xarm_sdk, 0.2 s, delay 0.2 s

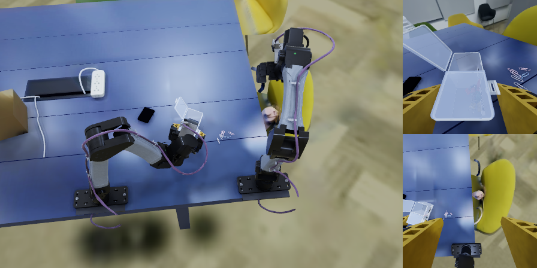R 275 -356 305, 48 0 -88, -2 -100 -1, 93. L 225 -42 72, 87 -32 -37, -39 -91 -14, 82. Camera -470 -26 1196, 51 -5 -86, -9 -100 0
right.set_servo_cartesian([275.4, -356.3, 305.1, -179.1, -28.5, -1.9])
right.set_gripper_position(850)
left.set_servo_cartesian([224.9, -42.0, 72.1, -159.3, -66.9, -42.7])
left.set_gripper_position(751)

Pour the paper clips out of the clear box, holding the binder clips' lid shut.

right.set_servo_cartesian([275.3, -356.3, 305.2, -179.1, -28.5, -1.9])
left.set_servo_cartesian([228.2, -35.4, 69.0, -177.8, -69.2, -25.0])
left.set_gripper_position(383)
